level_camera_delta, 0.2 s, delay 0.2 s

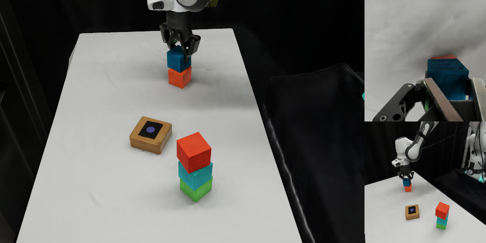R -7 622 929, 1 100 0, 76 -1 -65, 47. Camera 709, 0 70 72, 100 0 0

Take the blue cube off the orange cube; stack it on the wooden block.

R495456477500500500460
